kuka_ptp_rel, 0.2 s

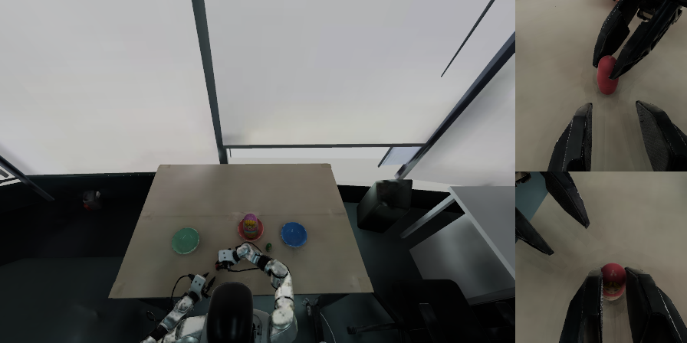R joints -69 -14 71 38 40 2 51, 258 118 37, -22 82 -53, 97 26 -1, 17. L joints 32 62 -9 -36 -39 2 2, 210 144 48, 79 -45 -41, -49 -87 0, 33. Camera -46 -45 1077, 65 -2 -76, -1 -100 2

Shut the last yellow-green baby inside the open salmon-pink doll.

R: PTP_REL {A1 -0.57, A2 -1.40, A3 -0.72, A4 -2.83, A5 0.68, A6 1.67, A7 -0.24}
R: GRIP(1.8)
L: GRIP(33.1)
